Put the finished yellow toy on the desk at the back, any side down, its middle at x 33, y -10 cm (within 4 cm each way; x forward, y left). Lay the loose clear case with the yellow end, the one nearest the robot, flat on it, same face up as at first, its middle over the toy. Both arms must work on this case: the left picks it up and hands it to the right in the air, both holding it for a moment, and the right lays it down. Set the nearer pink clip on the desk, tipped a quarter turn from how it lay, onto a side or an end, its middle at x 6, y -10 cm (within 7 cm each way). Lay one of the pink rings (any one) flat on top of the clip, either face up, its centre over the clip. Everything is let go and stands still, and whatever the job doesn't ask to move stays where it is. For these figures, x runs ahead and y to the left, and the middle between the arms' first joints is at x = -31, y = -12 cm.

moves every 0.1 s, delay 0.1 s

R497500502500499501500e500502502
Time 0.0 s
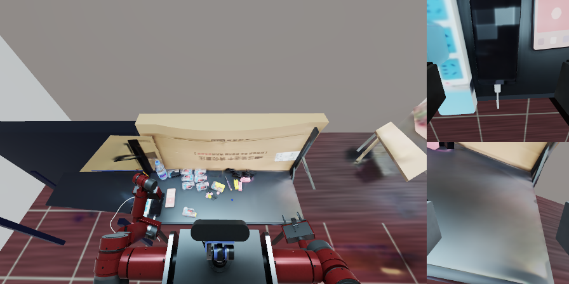C549 R612781344503539592595469510078e607746212 L395779369501600500600499496078e390757323

R486500508502498504500e500507506
R472500516504496507500e500513512
R459500523505493510500e500519519
R446497528506491513500e500524526
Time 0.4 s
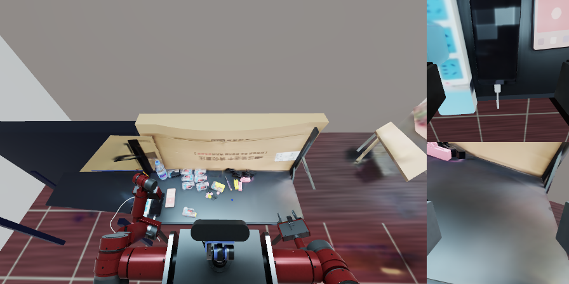C549 R603781349495535593596477513078e607750216 L395779369501600500600499496078e390757323

R434494531507489515500e500527533
R423490532507486516500e500529540
R415488531507483516500e500529547
R409483528507480515500e500528554
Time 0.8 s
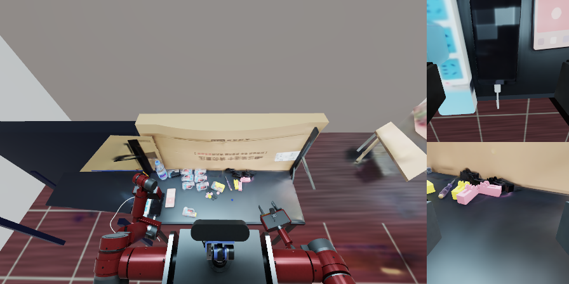C549 R572779362471522593595498531078e607761231 L395779369501600500600499496078e390757323

R407482522505478513500e500524559
R405483515504477511500e498520564
R409486509504476508500e497514567
R415491505502475505500e497508570
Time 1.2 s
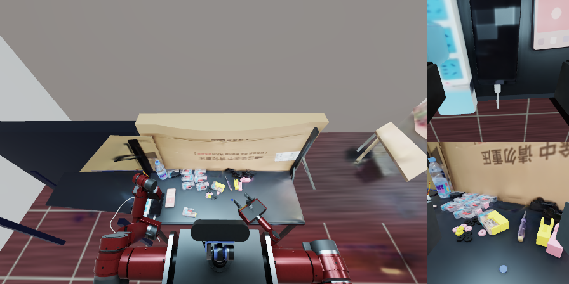C549 R531773371438507578578513561078e608770256 L395779369501600500600499496078e390757323

R425499503500476500500e498501573
R436506502500478496500e497493570
R449512506500481492500e496487568
R463521509498483489500e497481565
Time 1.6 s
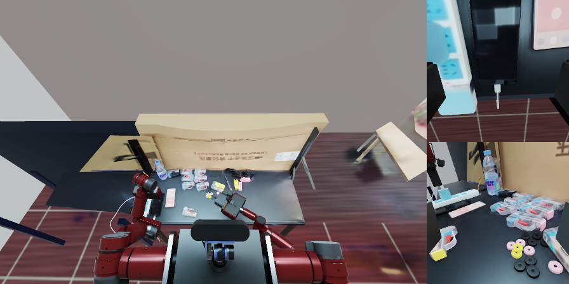C549 R499774371415509551552514584078e607770286 L395779369501600500600499496078e390757323

R478524518498487487500e497475561
R491523526499491485500e497472556
R502521533499494484500e497469550
R511518539499497484500e496468544
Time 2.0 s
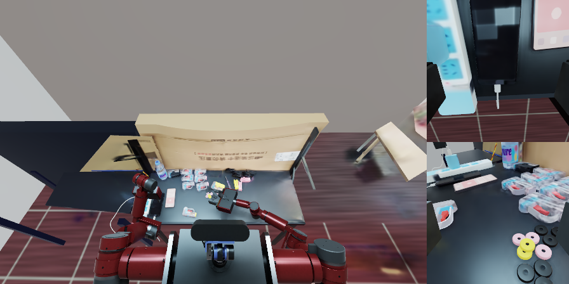C549 R491785379410529534538510592078e606760311 L395779369501600500600499496078e390757323

R517513542500500485500e497468537
R521507543500502487500e497470531
R522502539500503489500e498474524
R520499533501504491500e498479518
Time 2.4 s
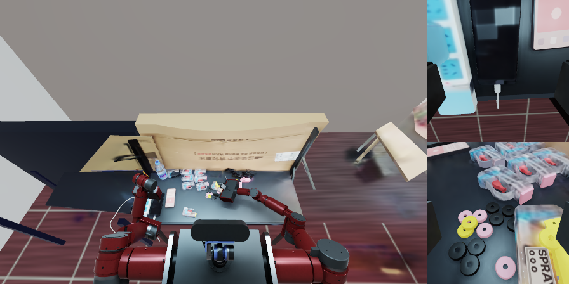C549 R499791396419548533540504592078e605747326 L395779369501600500600499496078e390757323

R515498525501503493500e499484513
R509498514501501496500e499490507
R503498505e500497502
hold
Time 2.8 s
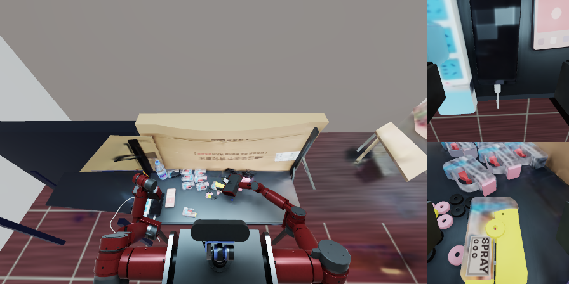C549 R504791404424554536543499590078e605741331 L395779369501600500600499496078e390757323

hold
hold
hold
R499505498499500500492
R498511497500499500492
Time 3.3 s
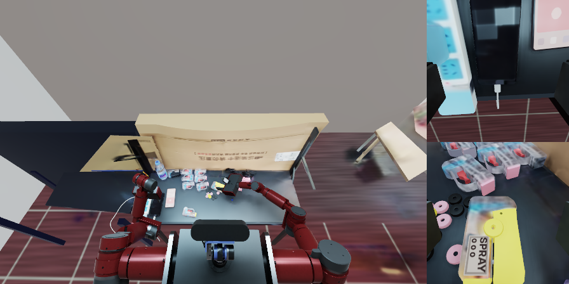C549 R504791405424555536543499590076e604741331 L395779369501600500600499496078e390757323

R499509497
R499510497
R499513498
R498509497
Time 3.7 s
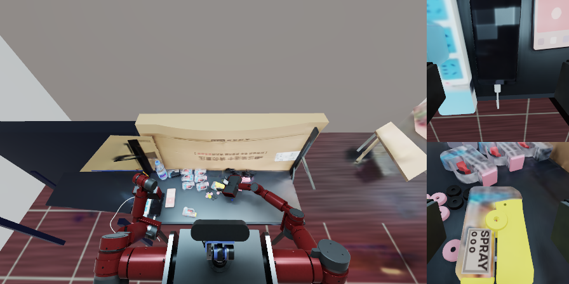C549 R504795404424555536542499591071e602744329 L395779369501600500600499496078e390757323

R499509498
R500513500
R499514499
R499507499499500500460
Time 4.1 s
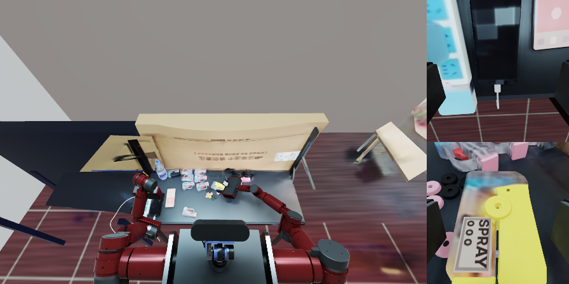C549 R504800404424555536542499591071e599746327 L395779369501600500600499496078e390757323

R499501499499500500460
R500500500500500500460
R500500500500500500460
R500500500500500500460
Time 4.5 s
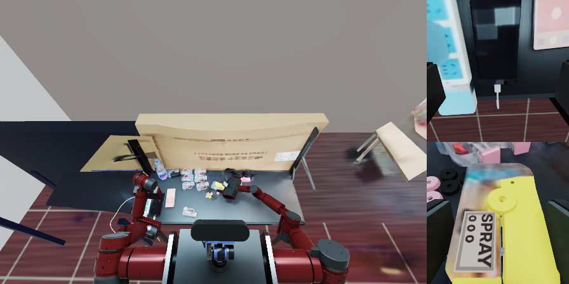C549 R504801403424555535542500591057e599746327 L395779369501600500600499496078e390757323

R503476498
R507452497
R509469502
R505493503
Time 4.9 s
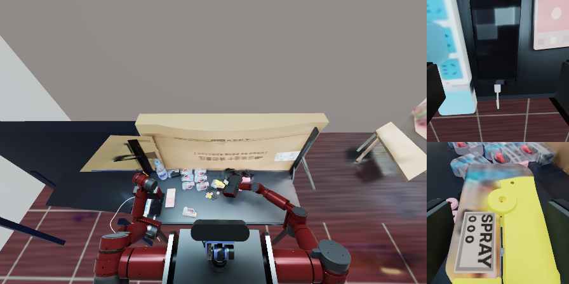C549 R505790402424555535542501591056e606741331 L395779369501600500600499496078e390757323

R500500500
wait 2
R499500500e499501499
R496498501500500501490e498500500
R492496501500500503490e496499501
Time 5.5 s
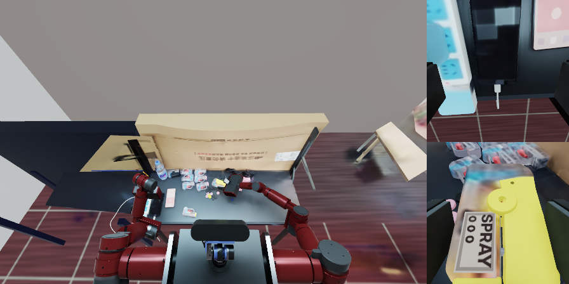C549 R505789402424555535542500591056e607740331 L395779369501600500600499496078e390757323

R490495502500501503490e494498502
R487494503500502503490e492497503
R485493504500502503490e491496503
R485494505500503503490e489495504
